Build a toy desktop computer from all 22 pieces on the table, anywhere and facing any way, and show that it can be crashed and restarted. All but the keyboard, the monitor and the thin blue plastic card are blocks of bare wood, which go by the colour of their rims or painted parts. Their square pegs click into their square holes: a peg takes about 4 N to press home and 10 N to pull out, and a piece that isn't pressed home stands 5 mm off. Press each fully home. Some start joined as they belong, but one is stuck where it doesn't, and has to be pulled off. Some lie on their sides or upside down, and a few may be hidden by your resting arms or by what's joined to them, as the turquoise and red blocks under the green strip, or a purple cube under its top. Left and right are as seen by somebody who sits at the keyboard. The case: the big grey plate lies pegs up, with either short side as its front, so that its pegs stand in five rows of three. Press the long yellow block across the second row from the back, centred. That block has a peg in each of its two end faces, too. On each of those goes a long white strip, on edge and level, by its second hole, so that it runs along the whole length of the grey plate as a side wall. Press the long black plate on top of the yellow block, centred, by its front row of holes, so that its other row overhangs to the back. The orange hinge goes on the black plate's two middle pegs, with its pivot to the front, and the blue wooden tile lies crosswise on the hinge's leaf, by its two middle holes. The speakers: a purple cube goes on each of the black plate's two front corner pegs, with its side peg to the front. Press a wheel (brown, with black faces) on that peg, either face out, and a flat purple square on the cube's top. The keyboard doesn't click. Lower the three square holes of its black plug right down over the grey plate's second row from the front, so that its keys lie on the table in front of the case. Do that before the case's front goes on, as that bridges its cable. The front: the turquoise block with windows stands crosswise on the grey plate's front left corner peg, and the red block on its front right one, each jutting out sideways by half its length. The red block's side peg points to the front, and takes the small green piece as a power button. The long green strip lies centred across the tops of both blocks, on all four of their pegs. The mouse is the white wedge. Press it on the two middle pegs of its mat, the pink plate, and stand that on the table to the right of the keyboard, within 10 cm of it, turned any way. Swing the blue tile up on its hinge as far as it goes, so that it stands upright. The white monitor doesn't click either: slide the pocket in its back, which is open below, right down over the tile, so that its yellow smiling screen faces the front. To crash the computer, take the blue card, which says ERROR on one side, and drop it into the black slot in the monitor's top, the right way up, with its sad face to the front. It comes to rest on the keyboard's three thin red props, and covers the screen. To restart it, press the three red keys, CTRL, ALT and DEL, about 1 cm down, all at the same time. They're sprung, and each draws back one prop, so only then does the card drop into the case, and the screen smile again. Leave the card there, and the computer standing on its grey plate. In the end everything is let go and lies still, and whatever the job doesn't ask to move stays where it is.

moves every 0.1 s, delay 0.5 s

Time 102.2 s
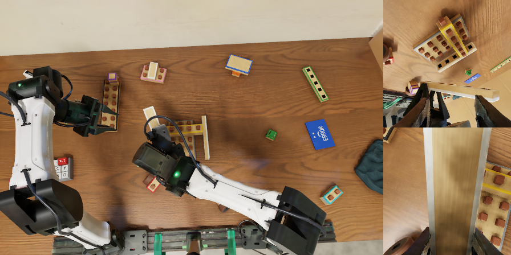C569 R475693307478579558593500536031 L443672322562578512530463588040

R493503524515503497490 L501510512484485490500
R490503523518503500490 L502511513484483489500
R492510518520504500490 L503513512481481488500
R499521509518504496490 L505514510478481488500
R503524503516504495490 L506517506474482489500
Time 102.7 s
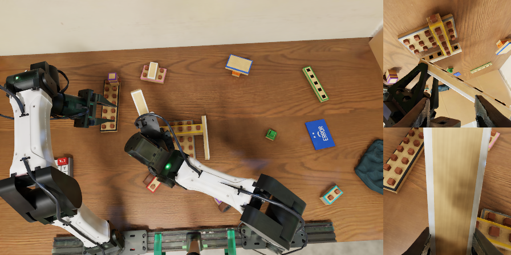C569 R465693322473563573594500534031 L442672327567573514510473596040

R502520498515504496490 L506519504472484490500
R503514496510503495490 L505517503478488493500
R505512496507503493490 L507516503483492496500
R504507497506502495490 L510515503486495497500
R503506497506502496490 L510516503487497498500
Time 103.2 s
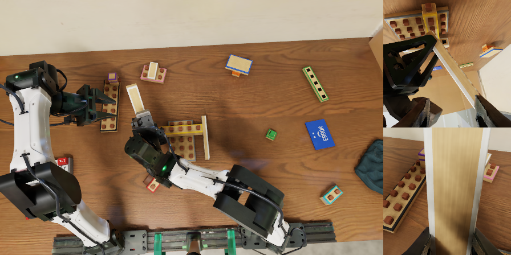C569 R458695331471539587595503530031 L443671330572567516488488599040

R503509496505501496490 L512518503487498498500
R503509496504501496490 L513518502487498498500
R502509496504501496490 L513518501487499499500
R502507496504501497490 L511518501488499499500
R502507496502501496490 L509516501490499499500
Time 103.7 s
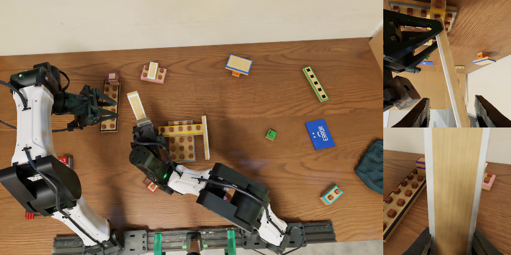C569 R458699331473526593596501528031 L443674331574566514476507597040

R502506496501500496490 L507515500492499500500
R501503497501500496490 L506514500493500500500
R501503497501500497490 L506514500494500500500
R501503497500500497490 L506514500494501500500
R501503497 L506514500494501500500
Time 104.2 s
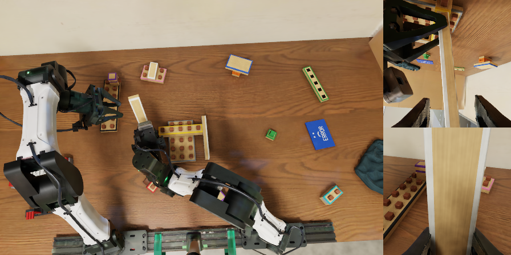C569 R458701331473521594596500527031 L446676331575566510474515595040

R501503497 L506514500494501500500
R501503497 L506514500494501500500
R501503497 L506514500494501500500
R501503497 L506514500494501500500
R501501497 L505514500494501500500
